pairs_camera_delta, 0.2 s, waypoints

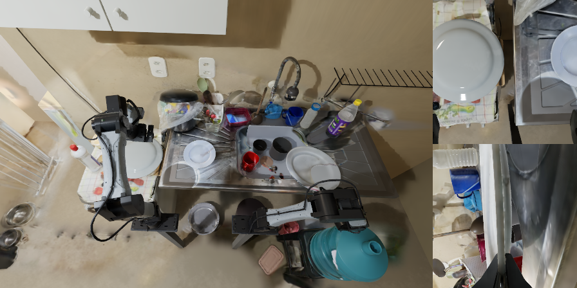R 514 223 970, -8 -63 77, -4 77 63, 4. L -314 -36 819, 0 10 100, 100 5 0, 98. Camera 1098, 2 -54 -84

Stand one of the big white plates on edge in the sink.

R: position x=+7 y=-7 z=-9 rotation rx=+3.2 ry=+1.8 rz=+0.1 grip=-4
